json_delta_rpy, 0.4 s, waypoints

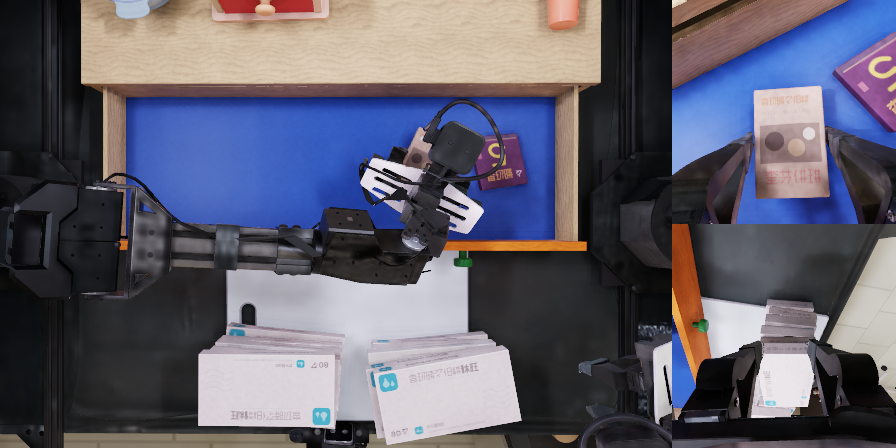R -185 -284 197, -5 34 -94, -98 -18 -1, 35. L 81 -119 51, 56 -24 -80, -42 -91 -2, 56. Camera 1 -3 755, -1 1 -100, 0 -100 -1

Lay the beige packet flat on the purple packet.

{"right": {"rotation": {"roll": -0.1, "pitch": 0.0, "yaw": 0.0}, "grip": 0.57}, "left": {"position": {"x": 3.9, "y": -33.8, "z": 10.8}, "rotation": {"roll": -1.1, "pitch": -0.1, "yaw": -26.9}, "grip": 0.76}}
